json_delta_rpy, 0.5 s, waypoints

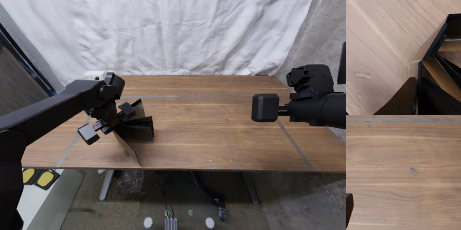R 356 -249 294, 77 2 -64, 1 -100 -1, 86. L 406 268 129, 26 30 -92, 74 -67 -1, 2. Camera 89 20 542, 69 1 -73, 1 -100 -1

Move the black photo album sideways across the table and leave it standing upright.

{"left": {"position": {"x": 9.9, "y": 11.7, "z": 1.4}, "rotation": {"roll": 0.4, "pitch": 0.1, "yaw": -0.1}, "grip": 0.00}}
